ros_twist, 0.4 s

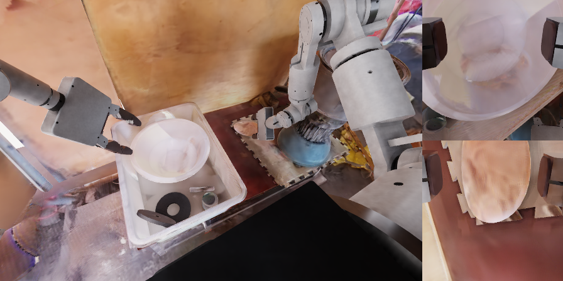R 633 -650 114, 59 -31 -74, -66 35 -67, 101. L 616 9 383, 25 -39 -88, 64 -61 46, 101. Base. Head -29 48. Camera 54 -29 897, 58 -32 -75, -48 -88 0

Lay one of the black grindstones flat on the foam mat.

right_twist: {linear: {x: -0.011, y: 0.006, z: -0.002}, angular: {x: 0.00, y: 0.04, z: 0.00}}
right_gripper: {position: 0.101}
left_twist: {linear: {x: 0.000, y: 0.000, z: 0.000}, angular: {x: 0.00, y: 0.00, z: 0.00}}
left_gripper: {position: 0.101}
cmd_vel: {linear: {x: 0.000, y: 0.000}, angular: {z: 0.000}}
head: {pan: 0.00, tilt: 0.00}
